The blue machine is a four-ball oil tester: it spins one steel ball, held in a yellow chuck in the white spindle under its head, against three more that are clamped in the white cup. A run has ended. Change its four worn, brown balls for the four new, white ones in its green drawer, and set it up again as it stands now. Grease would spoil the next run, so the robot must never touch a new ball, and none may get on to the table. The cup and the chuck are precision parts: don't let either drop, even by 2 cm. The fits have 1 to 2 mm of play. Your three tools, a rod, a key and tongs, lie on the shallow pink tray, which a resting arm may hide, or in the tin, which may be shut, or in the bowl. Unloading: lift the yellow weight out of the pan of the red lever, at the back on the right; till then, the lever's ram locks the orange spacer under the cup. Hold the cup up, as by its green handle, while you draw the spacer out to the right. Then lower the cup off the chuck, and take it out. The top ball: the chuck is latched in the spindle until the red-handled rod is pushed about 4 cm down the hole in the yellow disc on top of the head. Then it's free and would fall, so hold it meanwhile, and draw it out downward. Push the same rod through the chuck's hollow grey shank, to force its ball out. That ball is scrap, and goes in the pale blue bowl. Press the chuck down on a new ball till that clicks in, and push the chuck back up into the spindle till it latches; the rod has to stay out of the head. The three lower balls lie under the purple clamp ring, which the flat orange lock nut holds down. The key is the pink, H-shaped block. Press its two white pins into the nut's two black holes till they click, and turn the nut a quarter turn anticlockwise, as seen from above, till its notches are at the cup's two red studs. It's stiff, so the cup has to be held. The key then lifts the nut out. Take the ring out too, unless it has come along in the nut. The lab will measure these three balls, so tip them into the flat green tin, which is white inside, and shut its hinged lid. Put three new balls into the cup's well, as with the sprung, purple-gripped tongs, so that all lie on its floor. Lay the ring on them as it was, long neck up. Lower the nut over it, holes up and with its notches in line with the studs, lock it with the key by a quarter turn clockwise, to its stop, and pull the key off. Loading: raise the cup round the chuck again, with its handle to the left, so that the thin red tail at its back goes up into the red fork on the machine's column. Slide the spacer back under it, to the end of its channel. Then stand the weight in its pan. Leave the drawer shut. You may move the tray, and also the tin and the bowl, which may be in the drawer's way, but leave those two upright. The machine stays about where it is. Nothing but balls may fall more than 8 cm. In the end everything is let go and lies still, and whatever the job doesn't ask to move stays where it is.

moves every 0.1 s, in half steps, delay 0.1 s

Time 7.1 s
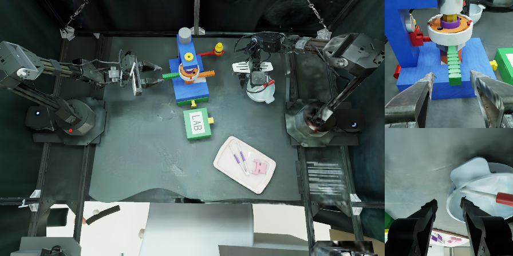C574 R560736360501593462600500503033 L475714364595525518518501402041

R494510492
R496506493
R495504494
R495502494
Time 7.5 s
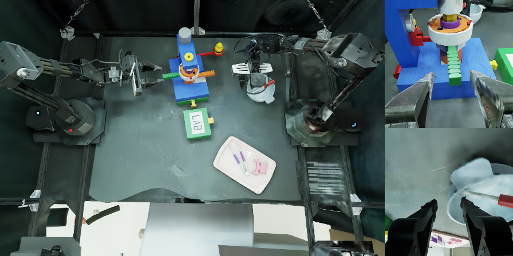C574 R559737359501593462600500503033 L475714364595525518518501402041

R498502493
R497502497
hold
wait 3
R500500500500500500467
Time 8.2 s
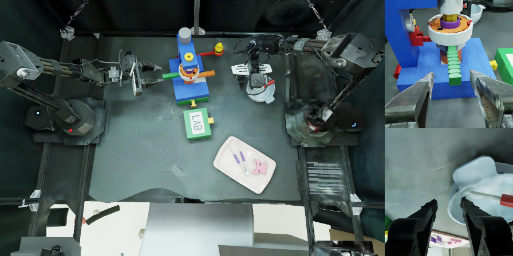C574 R559737359502593462600500504033 L475714364595525518518501402041

R500500500500500500467
R501500498500500500481
hold
hold
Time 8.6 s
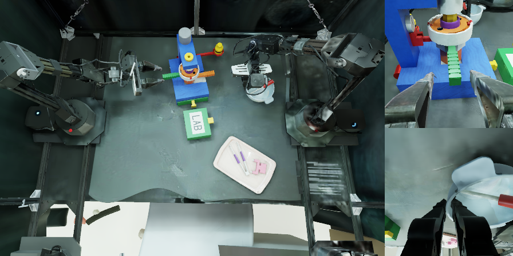C574 R559737359502593462600500504005 L475714364595525518518501402041

hold
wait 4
R500470500
R501438498
R479424487502510501496
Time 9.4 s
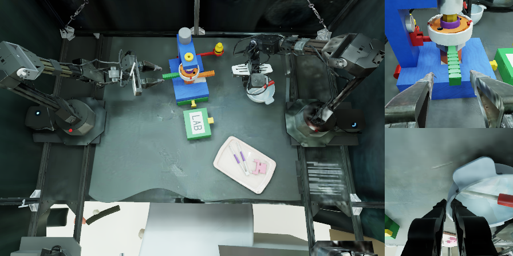C574 R560734358503592461600499505004 L475714364595525518518501402041

R455424476504518501497
R436440464503522503497
R429454460503524505497
R425462459503526505497
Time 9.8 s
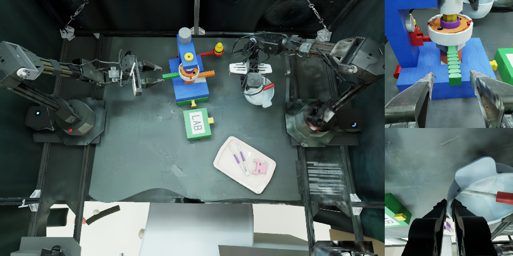C574 R554726352500592461600497494004 L475714364595525518518501402041

R444470473503520505497
R442472472502520507497
R436470468502526507497
R425468459502528507497
